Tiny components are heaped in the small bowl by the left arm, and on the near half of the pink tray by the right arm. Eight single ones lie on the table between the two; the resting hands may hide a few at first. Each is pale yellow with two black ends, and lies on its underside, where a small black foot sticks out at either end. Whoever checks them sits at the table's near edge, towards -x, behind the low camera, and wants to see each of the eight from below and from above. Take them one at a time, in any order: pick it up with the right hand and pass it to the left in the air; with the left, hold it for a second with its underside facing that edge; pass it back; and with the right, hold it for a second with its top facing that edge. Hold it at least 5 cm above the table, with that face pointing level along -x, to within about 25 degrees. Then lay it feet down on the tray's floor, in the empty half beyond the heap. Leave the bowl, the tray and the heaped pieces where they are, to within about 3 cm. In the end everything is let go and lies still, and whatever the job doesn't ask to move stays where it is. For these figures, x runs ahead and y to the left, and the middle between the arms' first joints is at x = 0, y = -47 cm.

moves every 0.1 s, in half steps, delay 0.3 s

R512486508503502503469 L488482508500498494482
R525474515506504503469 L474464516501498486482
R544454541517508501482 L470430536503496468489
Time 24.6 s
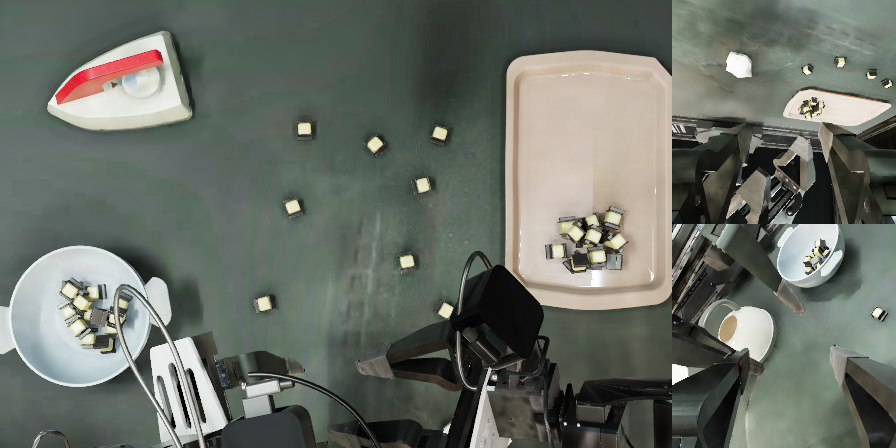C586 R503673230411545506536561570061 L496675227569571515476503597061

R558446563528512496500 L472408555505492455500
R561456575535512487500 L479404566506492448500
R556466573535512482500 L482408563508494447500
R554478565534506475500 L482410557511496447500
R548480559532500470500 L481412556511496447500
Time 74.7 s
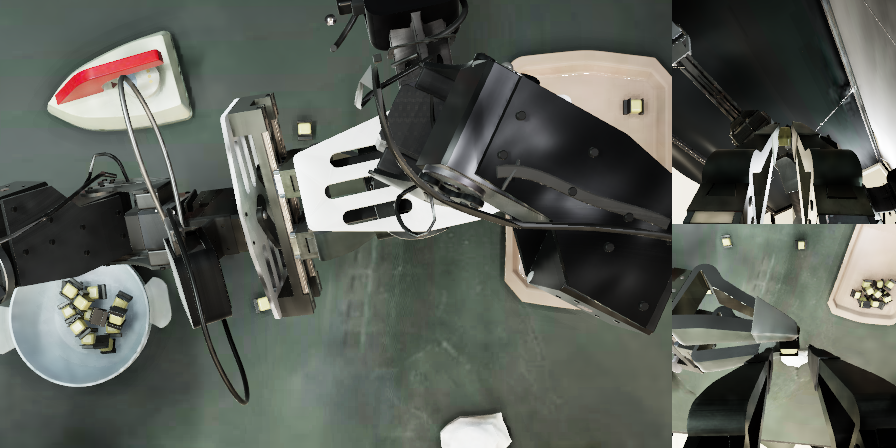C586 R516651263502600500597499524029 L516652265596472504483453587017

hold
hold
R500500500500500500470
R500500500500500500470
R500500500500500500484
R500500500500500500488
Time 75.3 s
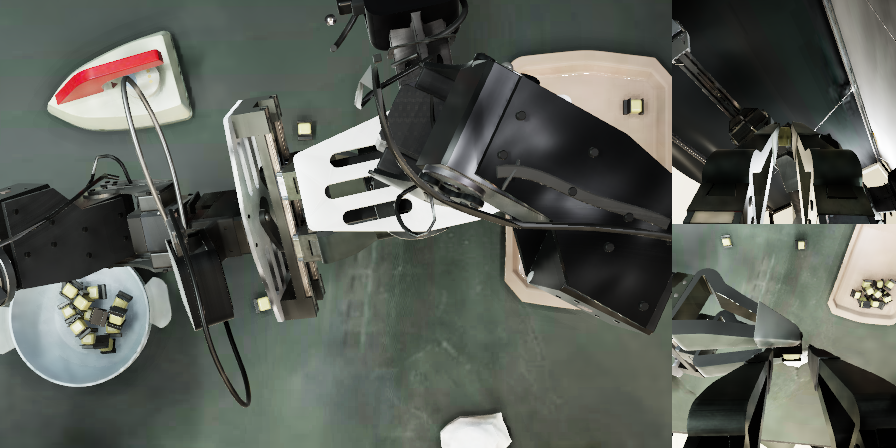C586 R516651263502600500597499524022 L516652265596471504483454587017

R500500500500500500488
R500500500500500500488
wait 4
L500500500501500501526
L500500500501500501526
L500500503499500501519
hold
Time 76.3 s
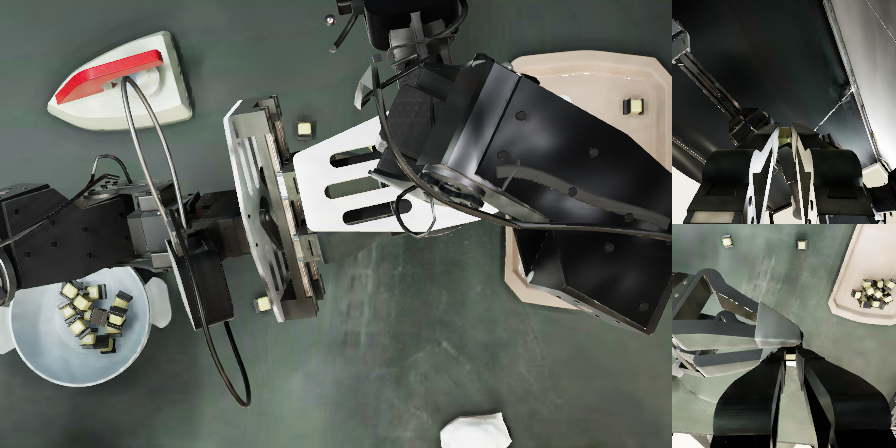C586 R515651263501600500597499523012 L516652265596471503483454587020

hold
hold
hold
L476506498
L451514497
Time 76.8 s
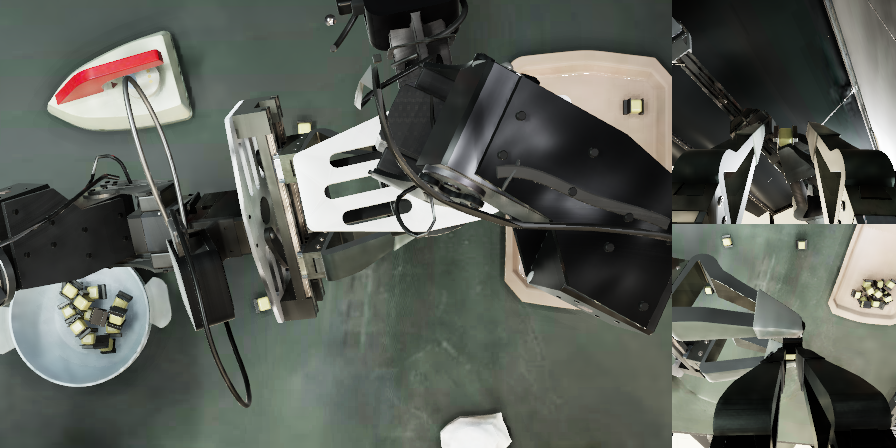C586 R515651263501600500597499523012 L516652264596472503484454587042

R506508503515502502490 L407504490490498498500
R510514505530504503490 L376486483483498496500
R517520501551508505490 L371450469471498495500
R521524497565510508490 L379428460462498494500
R524530500573508509490 L390418454459498494500
R524532502575508507490 L398418458458498495500
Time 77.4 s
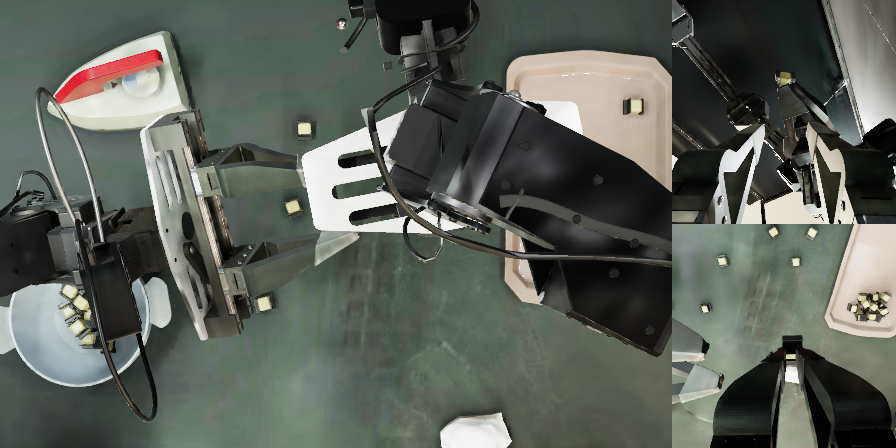C586 R517654265501599511598496520012 L501648261595470505483461590042

R527532505573508506490 L414436465463498498500
R525532507572506504490 L428448471467498500500
R522528504564504501490 L453474481474498502500
R520522504555504501490 L468488489481498503500
R515516502541502500490 L489510497488498505500
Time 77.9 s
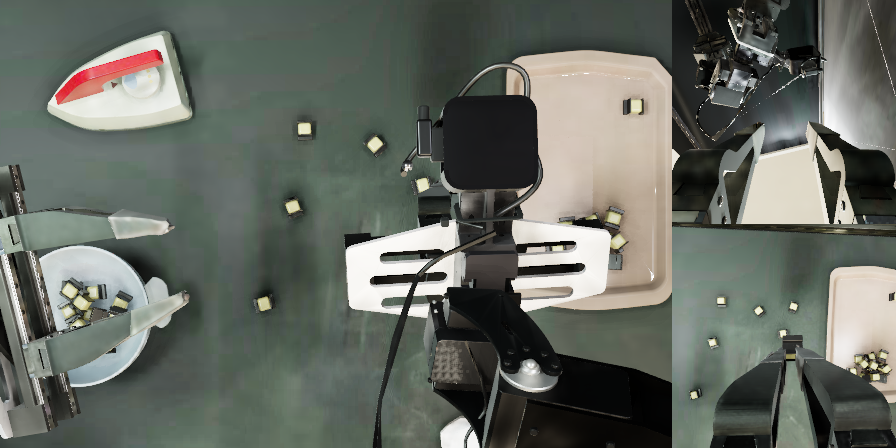C586 R522661266500580560600496505012 L478626252593465514481489598042

R513518502533502497490 L503522500494500505500
R508516500520500495490 L510528502495500507500
R504512499510498493490 L511528503495500507500
R503510497505498493490 L510528505495500507500
R502512496503500494490 L510528505497502508500
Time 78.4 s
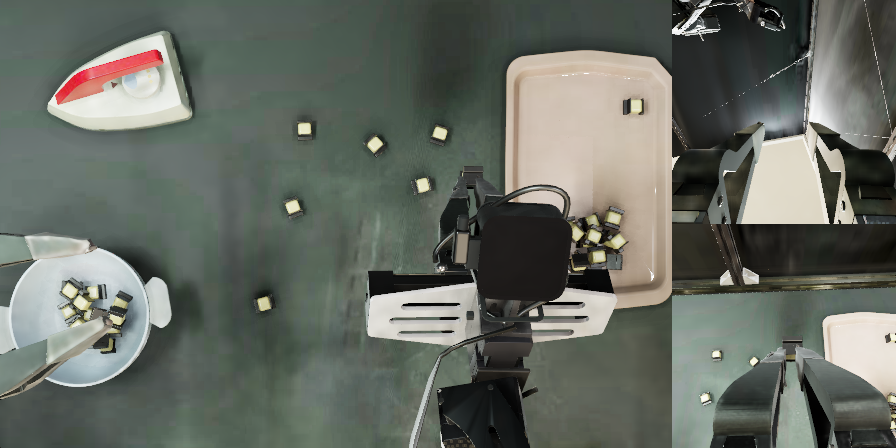C586 R525664267500555583600500500012 L471619249592464518480498598042

R502512496 L508524503497500506500
R502510496 L507518505
R502508496 L503510503
R500504497 L503504500
hold
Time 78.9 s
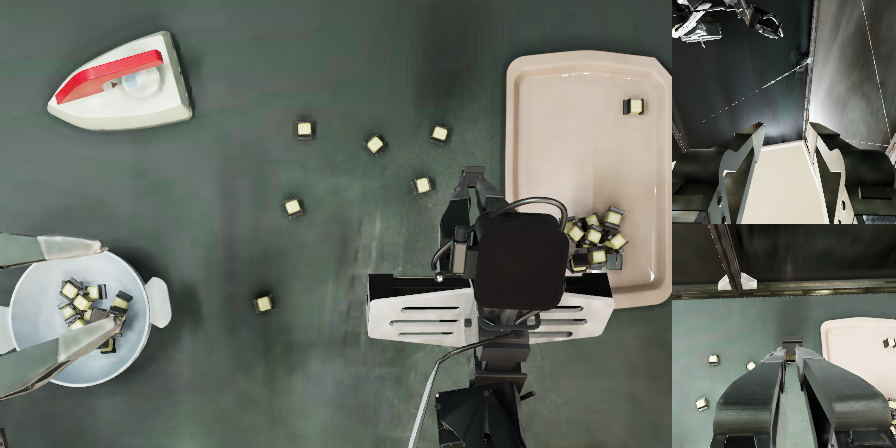C586 R525664267501553585600498500012 L472622249592467519480500598042

hold
hold
hold
hold
hold
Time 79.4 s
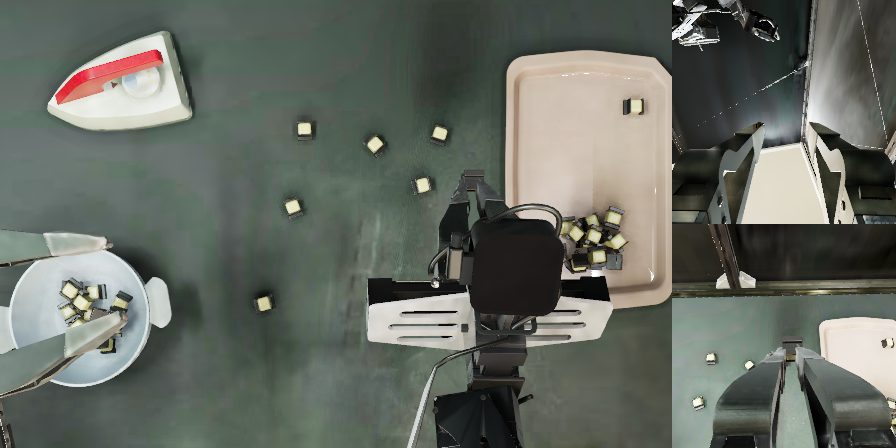C586 R525665267502553585600497500012 L472623250593468519480500598042

hold
hold
hold
hold
hold
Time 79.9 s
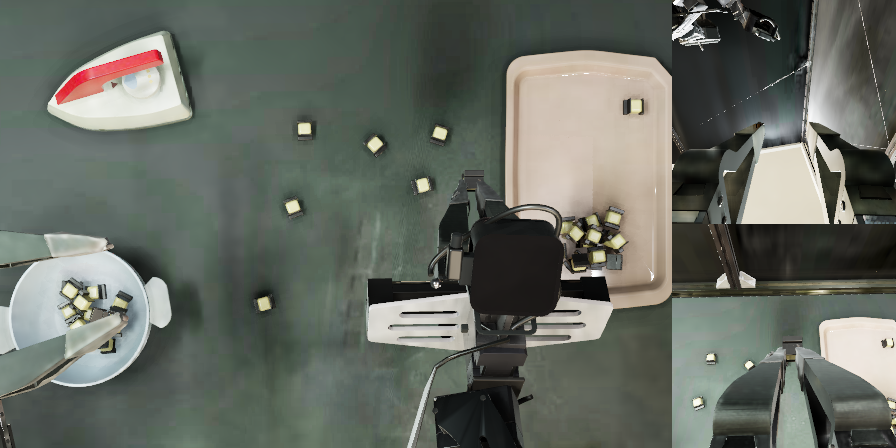C586 R525665267502553585600497500012 L472623250593467519480500598042

hold
R511510509489488491490
R522522515480478481490
R538530527467468470490
R551534535459462464490
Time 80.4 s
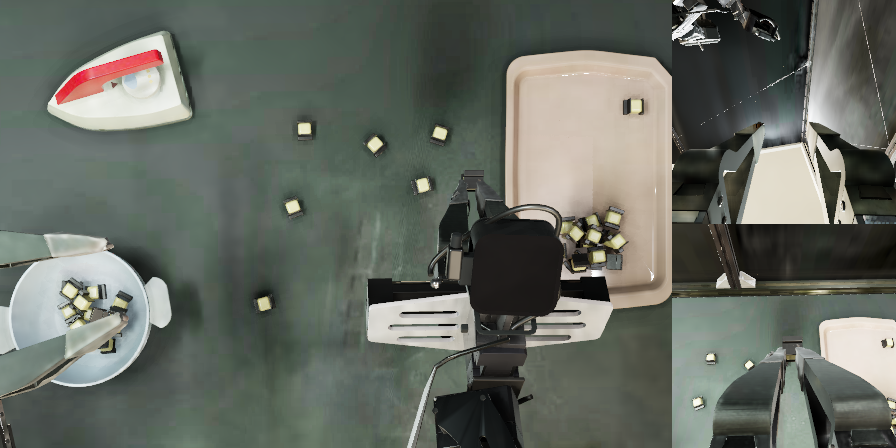C586 R525666266501553585600496501012 L472623250593467519480500598042

R555540536455460463490
R554540535453458464490
R554542532453458464490
R551540532452460465490
R550538530452460465490
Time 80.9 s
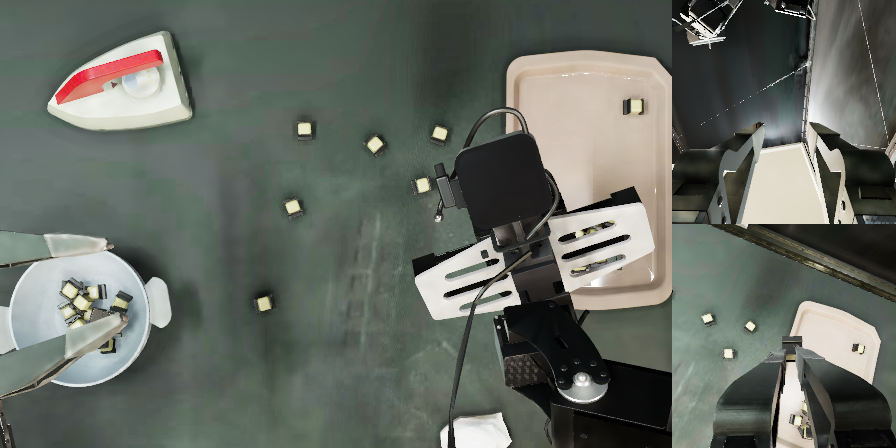C586 R534674272498574567589472535012 L472623250593467519480500598042

R545538532452462465490
R543540532453460464490
R544538533453460464490
R544536533455460463490
R545536534455460463490
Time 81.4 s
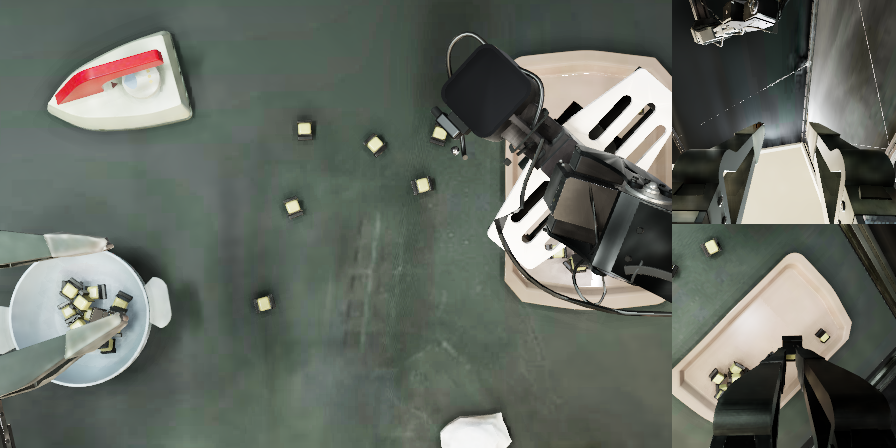C586 R547684279508593537557465574012 L472623250593467519480500598042

R544540536455460463490
R544546536455460463490
R538560530460466469490
R530570527467472473490
R516562520482484487490
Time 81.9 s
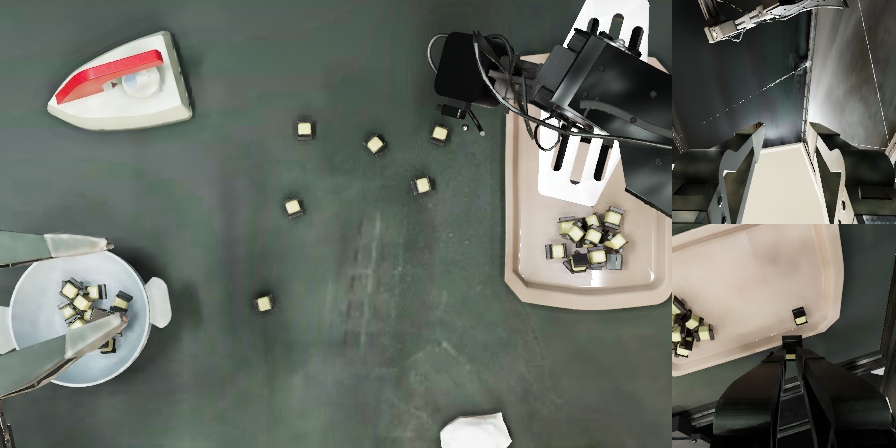C586 R558694286533594510517484597012 L472623250593467519480500598042

R505550512493494495490
R495534507
R496530504
R497524503
R499520501
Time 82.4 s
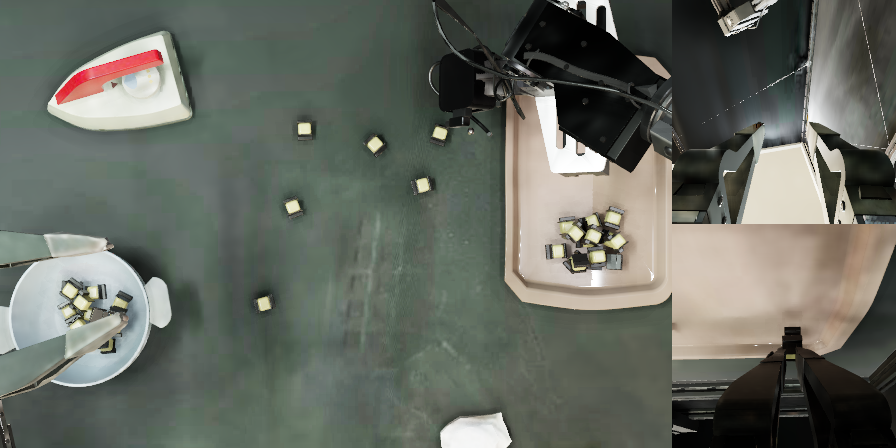C586 R563708290548588500500500600012 L472623250593467519480500598042

R500510500
R501504499
hold
hold
R500500497498502504514
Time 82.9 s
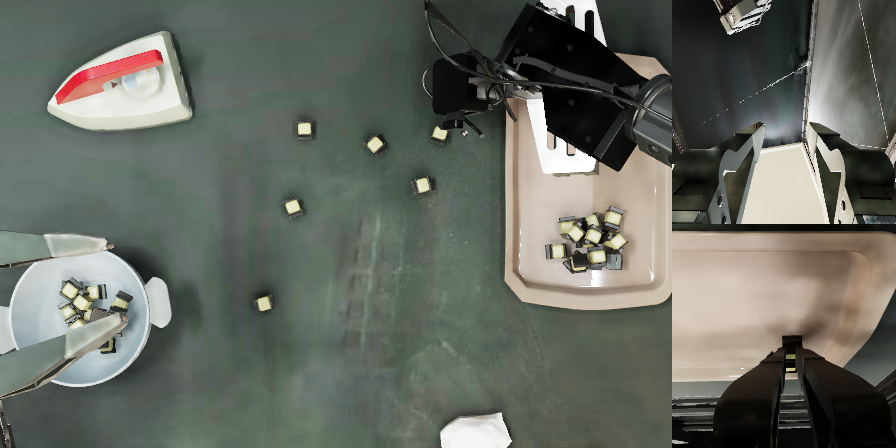C586 R563712291547588501499500600012 L472623250593467519480500598042

R500500497498502504511
R500498500500502503508
R500494500
R499494501
R499494501
R499472501
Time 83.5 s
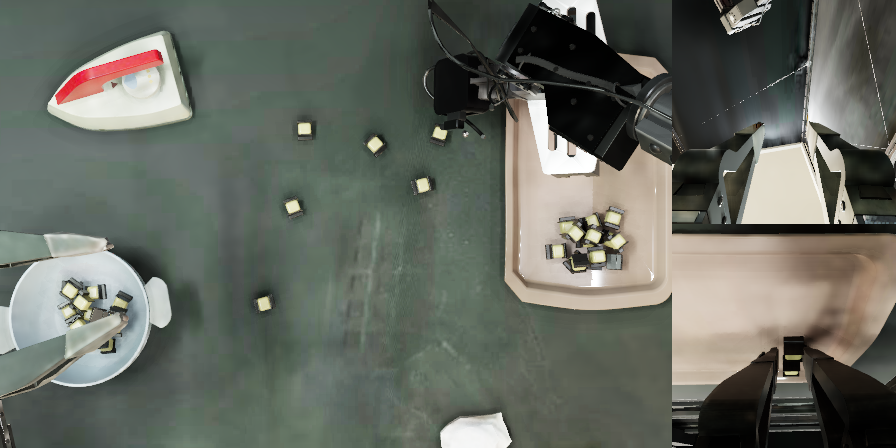C586 R563713291547589500500501600022 L472623250593467519480500598042

R500450503
R485422495500498511500
R466400490498494524500
R433424480497488547500
R409462469496484564500
R398498460494482573500
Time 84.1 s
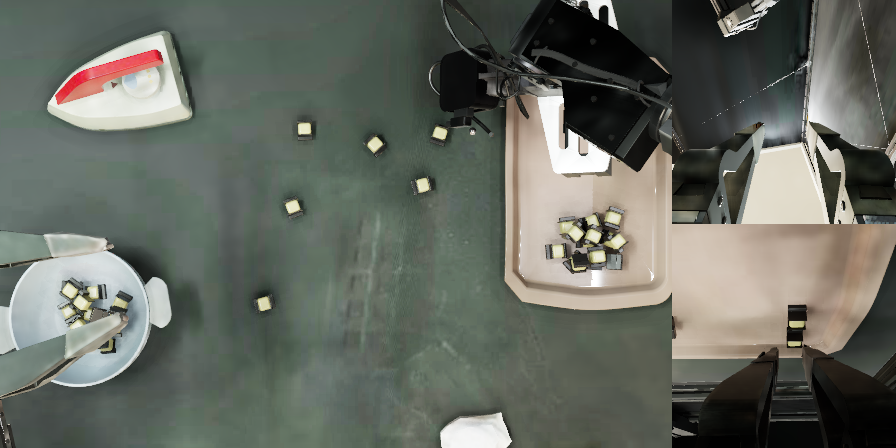C586 R562704289543590499499502600022 L472623250593467519480500598042

R397514456493482575500
R403520456493484572500
R405520459493486569500
R419518465493490558500
R430514472494494549500
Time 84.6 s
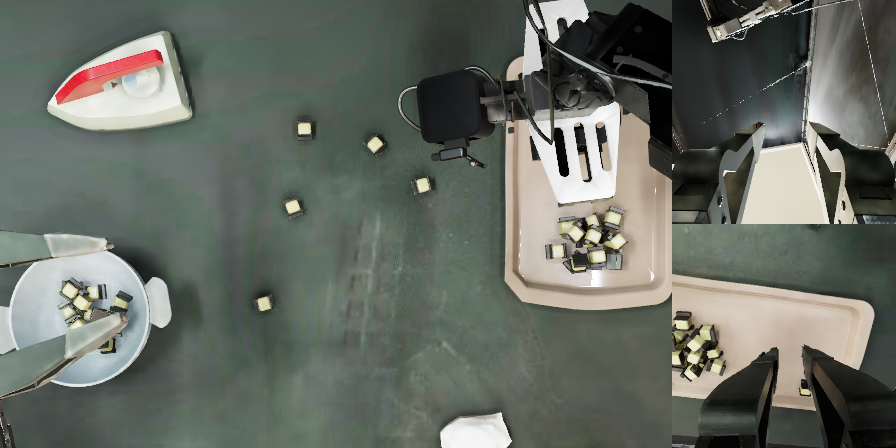C586 R544699282496600497484502599022 L472623250593467519480500598042

R450512478493496537500
R461508484495498527500
R479508492497500514500
R490510495497502506500
R497510497
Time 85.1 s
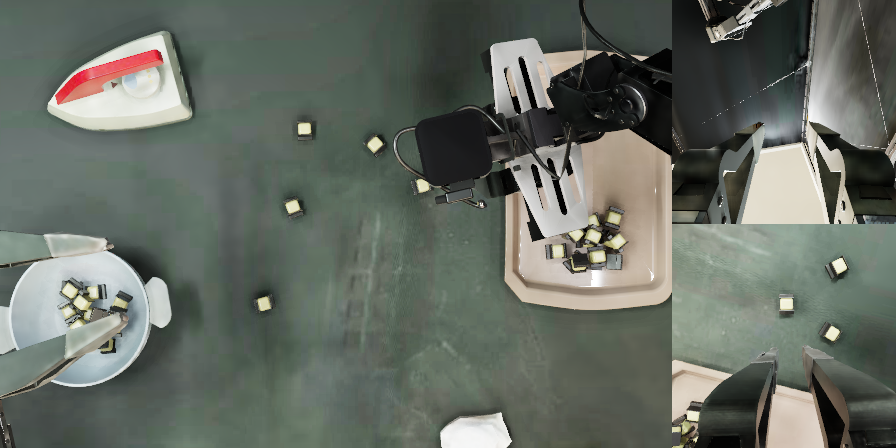C586 R528701275459591491473497596022 L472623250593467519480500598042

R497510497
R499510499
R499510499
R500510497
R499508499
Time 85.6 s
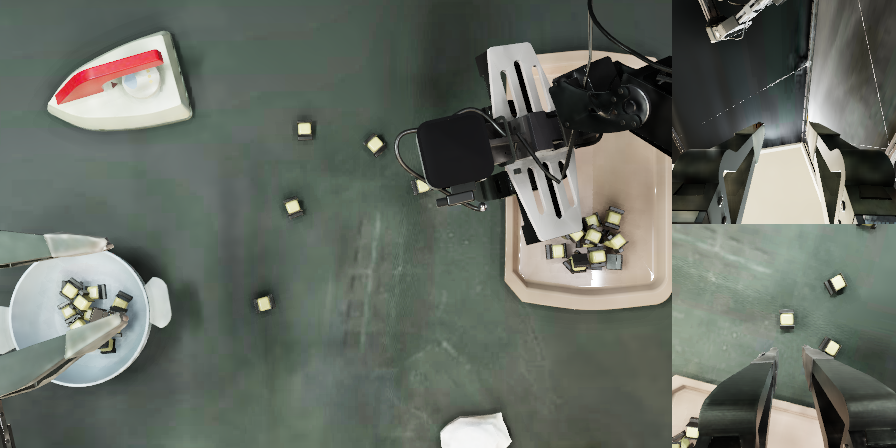C586 R526701275455589491474497597022 L472623250593467519480500598042

R500506500
hold
hold
hold
hold
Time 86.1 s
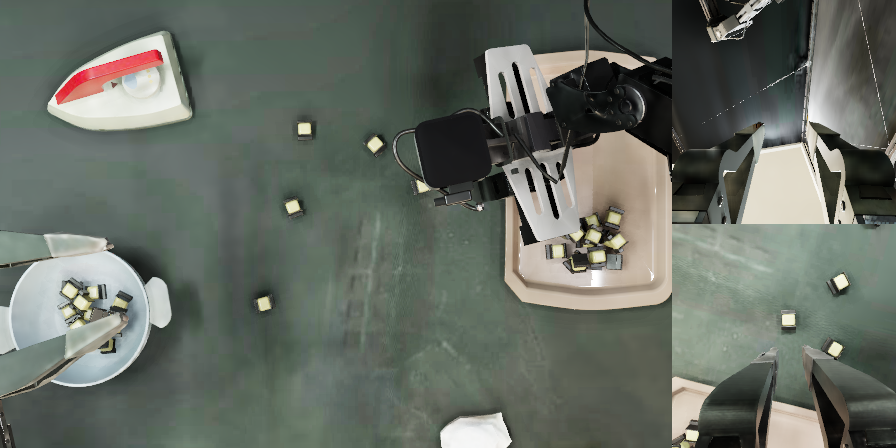C586 R526703274455589490474498597022 L472623250593467519480500598042

R490518498500500500508
R480534496501500501508
R473546492500500500505
R469548487
R471536489
R475524493
R482508495
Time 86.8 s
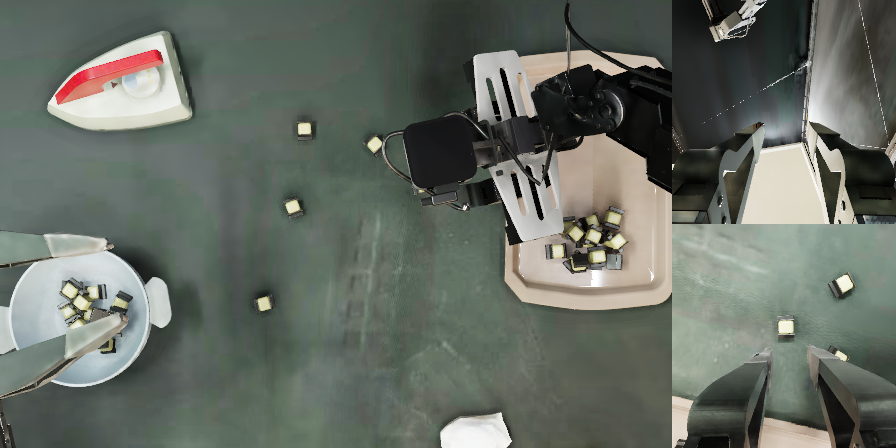C586 R524709274455589490475499597029 L472623250593467519480500598042

R485498498
R487494498
R487494498
R489492497
R490492498
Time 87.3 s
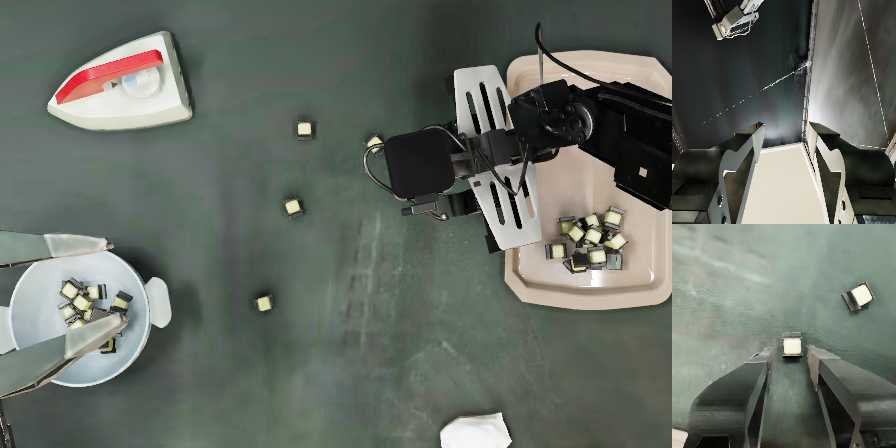C586 R522715273456589490475499597029 L472623250593467519480500598042

R493494498
R494496500
R497498500
hold
hold
hold
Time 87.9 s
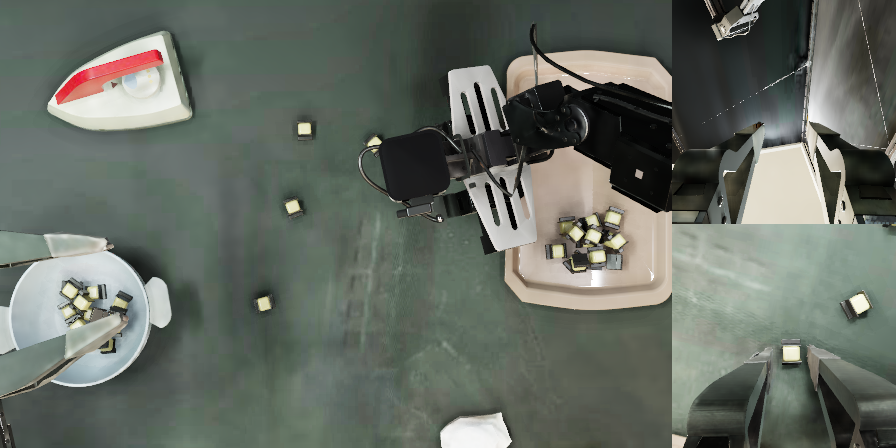C586 R521714273455589490475498597029 L472623250593467519480500598042

R500498500500502500470
R500498500500502500470
R500498500500500500484
R500498500501500501488
R500498500501500501488
R501500499500500500488
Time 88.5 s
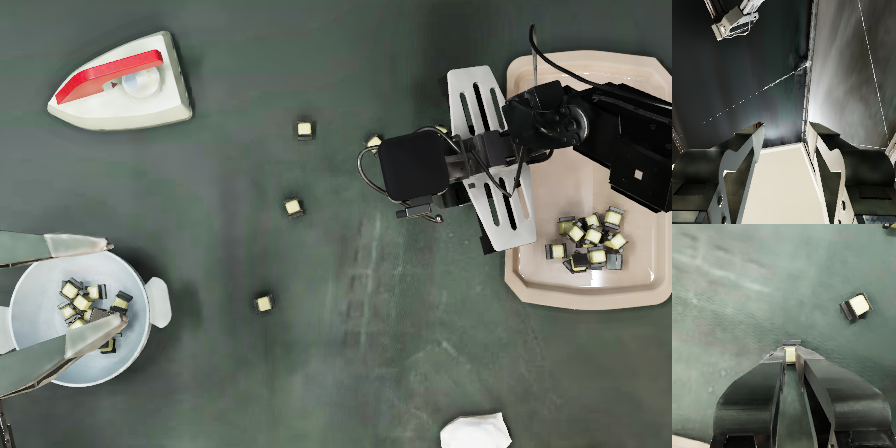C586 R521714273455589490475498597012 L472623250593467519480500598042

R501474499
R503452497
R497422497497522494490
R490404495493544490490
R486414491494558484490
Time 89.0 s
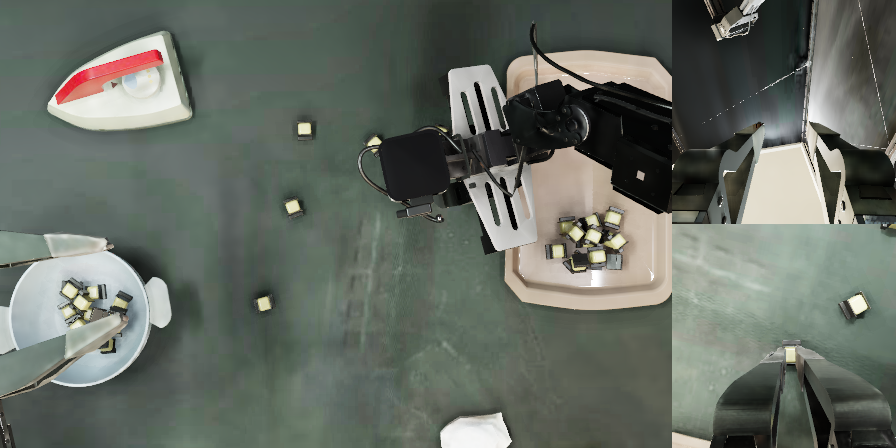C586 R521712273455589490475498597012 L472623250593467519480500598042

R485434489492562480490
R486444491491566478490
R488444492491568478490
R488428492492570480490
R486414494492568480490
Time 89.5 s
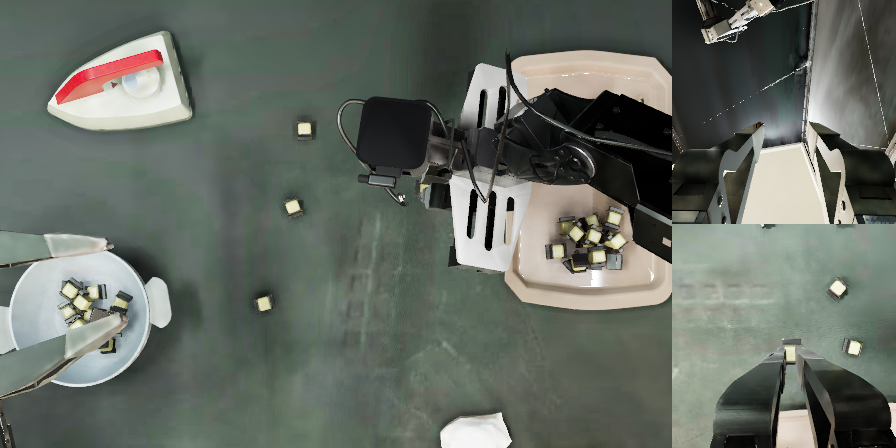C586 R520697270465594499517508598012 L472623250593467519480500598042

R486394494491568478490
R488384492491568478490
R489380494491568478490 L514518503493500498500
R490382493490566477490 L531538510485500498500
R490398493491556478490 L558570512473502495500
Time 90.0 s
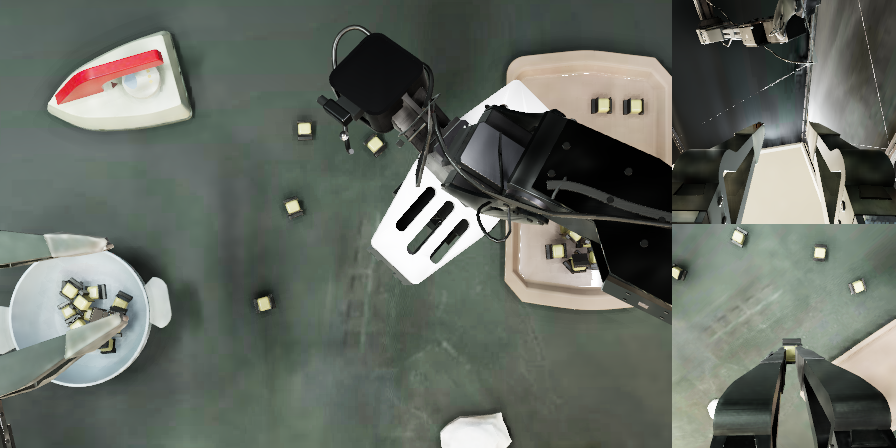C586 R518679266482598504569509571012 L472623250593467519480500598042

R493412495492548483490 L574592516463502493500
R494438497495534488490 L583600519461500490500
R497456500498524491490 L588596522459500488500
R496478501499514493490 L594586525462498489500
R497492503500506497490 L598578527462500489500
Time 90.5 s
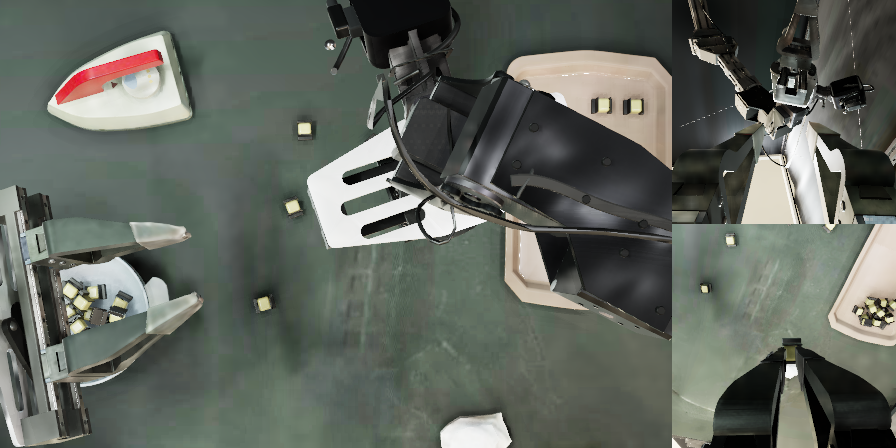C586 R516655263498600501595501532012 L482637252592469525480518596042

R497502503 L598546530473500492500
R497504506 L592518529483500494500
R497504506 L574492524492500494500
R497504506 L556480516
R497502503 L543474512
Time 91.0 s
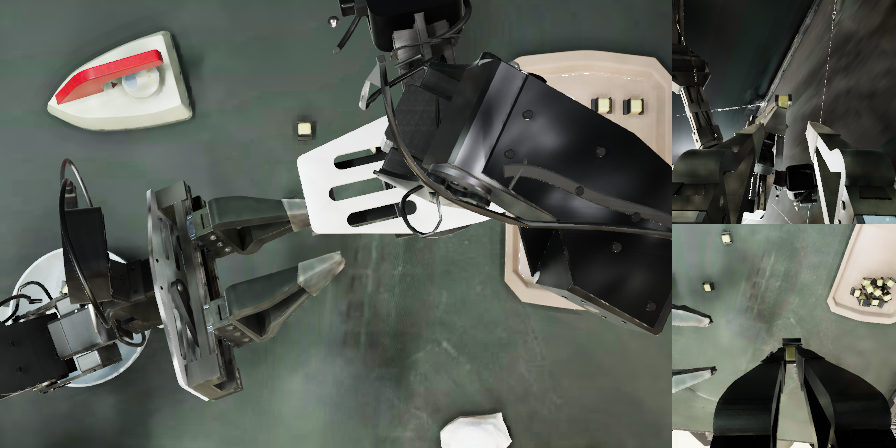C586 R516651263501600499597499524012 L503655259590473534481544588042

L539474507
L532476506
L527476503
L516478499
L509480495
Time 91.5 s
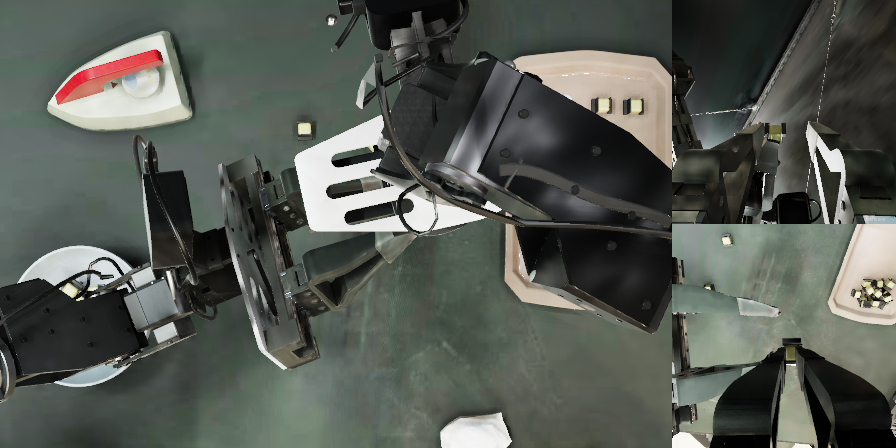C586 R516651263501600499597499524012 L514655263590473535480547586042

L504484496
L503482494
L503484494
L503482494
L503482494
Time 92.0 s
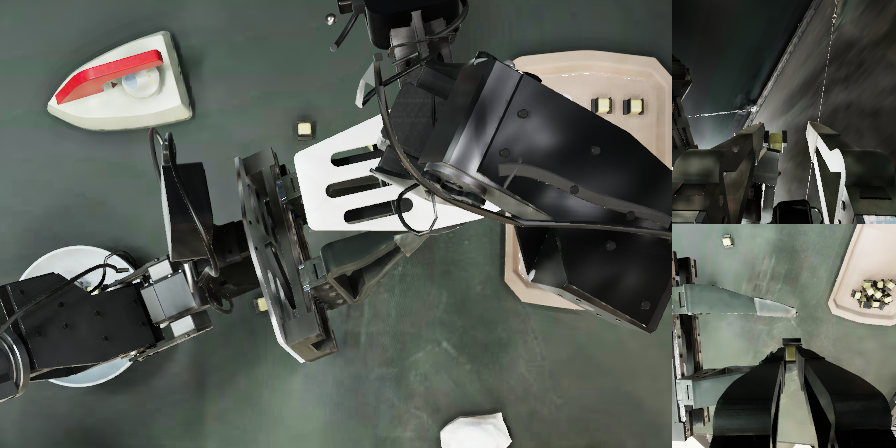C586 R516651263501600500597499524012 L516654264590473535480547586042

L502488496
L500488497
L499490499
L499490499
L497490500
L497492500
hold
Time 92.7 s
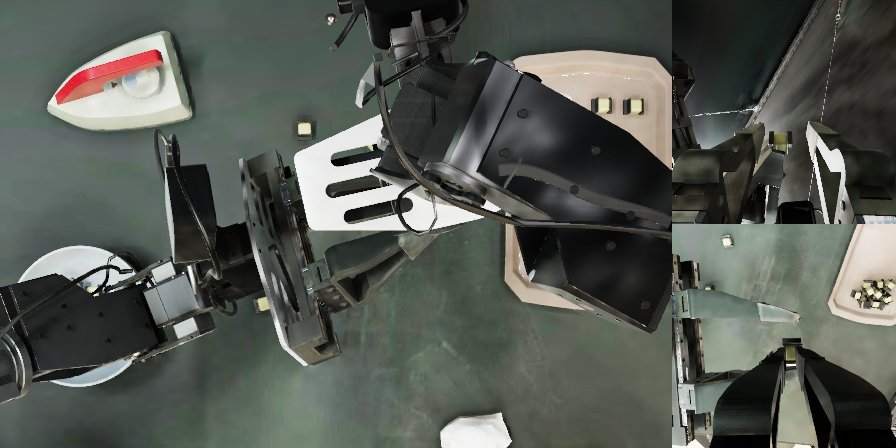C586 R516651263501600500597499524012 L517653263590472535481547586042

hold
hold
hold
L500502500500500500466
L500504500501500501466
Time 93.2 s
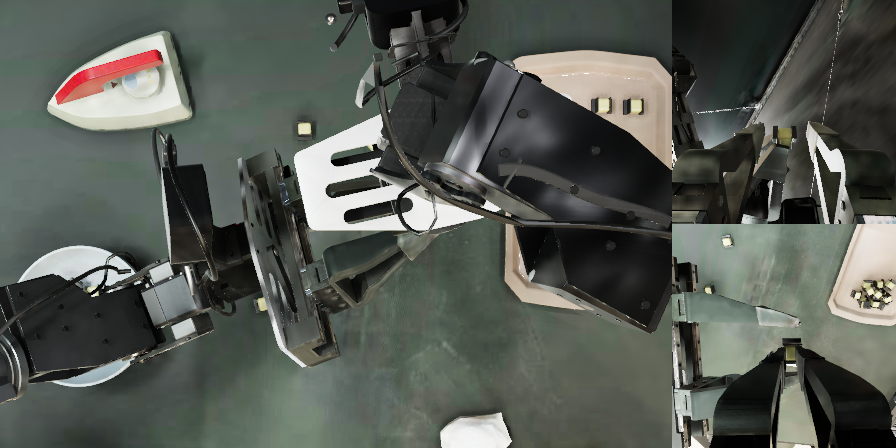C586 R516651263501600500597499524012 L517652263589471534482547587042

L500502500500500500479
L500504500501500501492
L500502500501500501492
L500502500500500500492
hold
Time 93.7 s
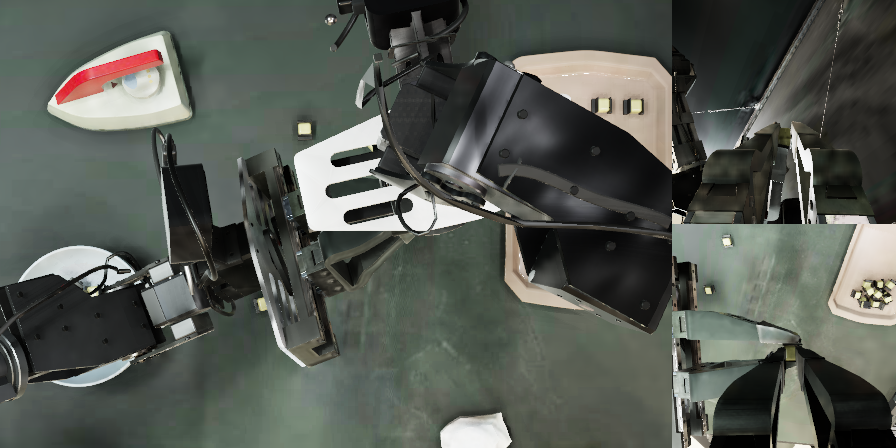C586 R516651263501600500597499524012 L517652263589471534482547586017

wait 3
R501500501500500500518
R501500501500500500519
R501498501500500500515
L500504503
L500504503
L500504500
L500504500
L500526492496500501490
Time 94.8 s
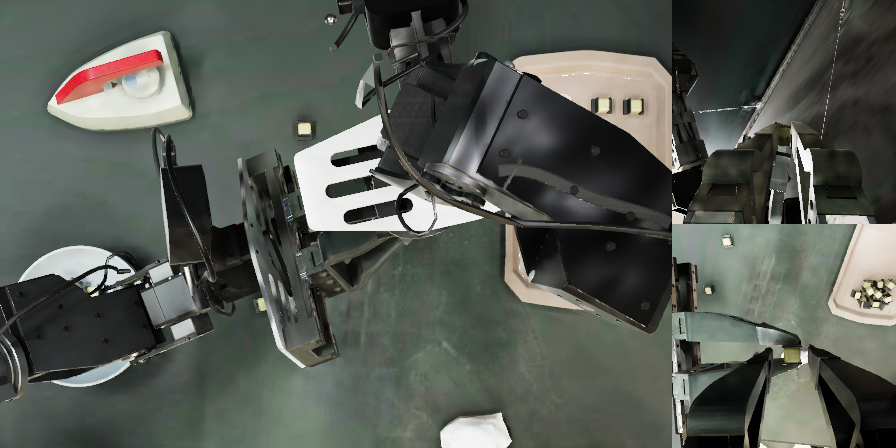C586 R516651263501600500597499524029 L517651263589471534482546587017

L502546479492500500490
L499550479462506497490
L492544483435512494490
L486532494421514494490
L482514501420514492490
L482504501421514491490
L481504503422512493490
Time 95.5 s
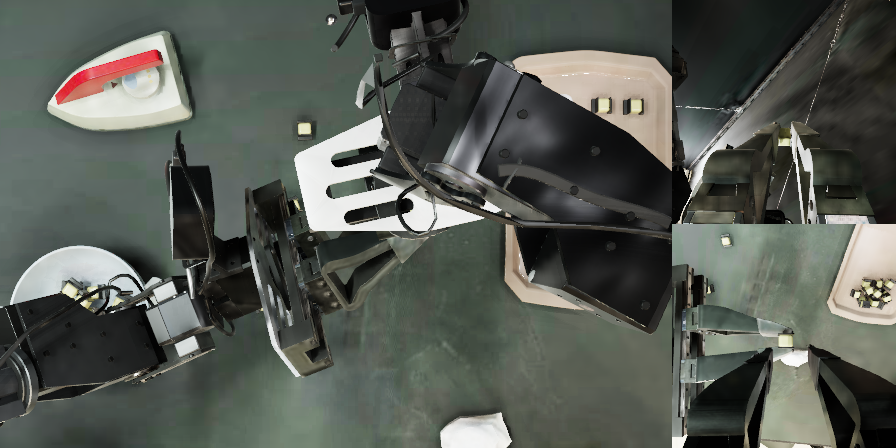C586 R516651263502600500597499524029 L516660260590479537487569571017

L480504508432510494490
L481504509442508496490
L484502509459506497490
L487500507470504497490
L491498505485502498490
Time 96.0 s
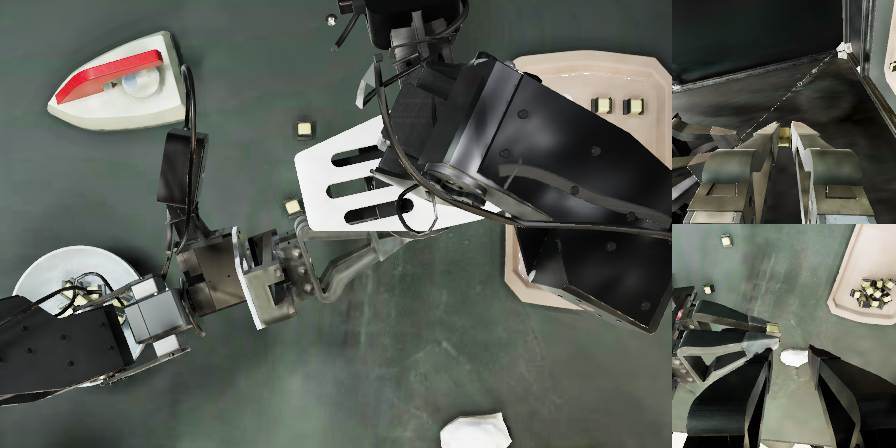C586 R516651263502600500597499524029 L514662259593496535497598518017

L493494507
L493494507
L494492508
L494492508
L494492508
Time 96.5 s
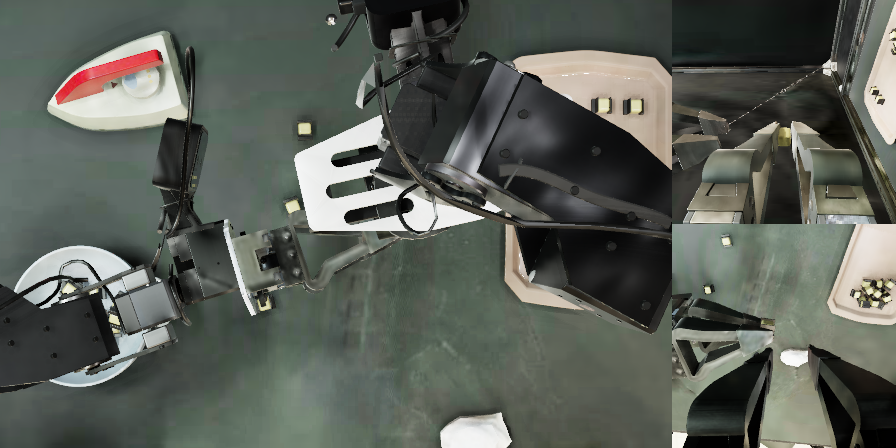C586 R516651263501600500597499524029 L512663259594501533499600500017

L494496505
L497498503
hold
hold
hold
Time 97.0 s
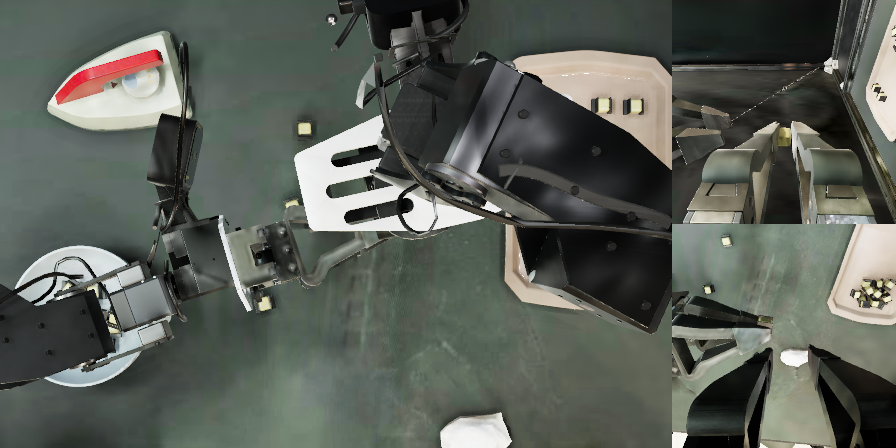C586 R516651263501600500597499524029 L512663260594501533499600500017

hold
hold
hold
hold
hold
hold
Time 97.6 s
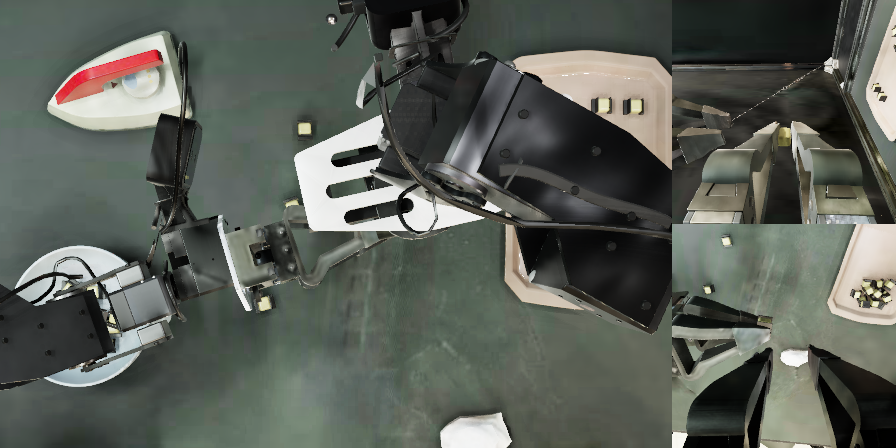C586 R516651263501600500597499524029 L512662260594501534499600500017

hold
hold
hold
hold
L501500504520500504490
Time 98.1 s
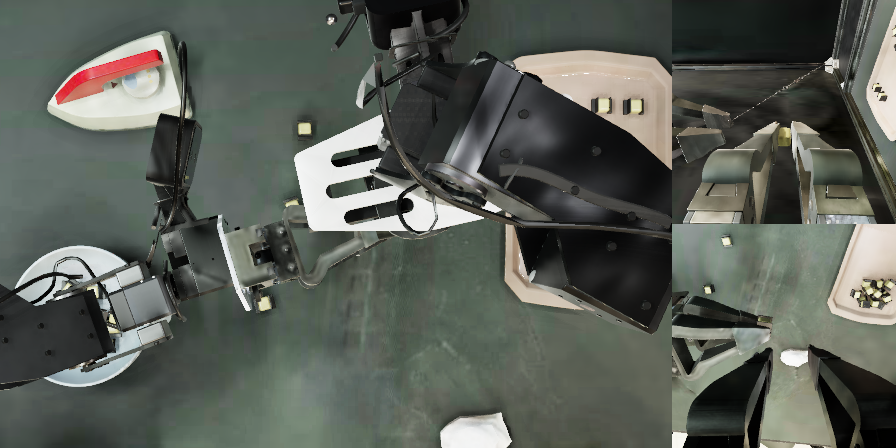C586 R516651263501600500597499524029 L512662260594501534499600500017

L503498506538498506490
L505498509558496507490
L507506513570496509490
L508506514576496509490
L509504516578494507490
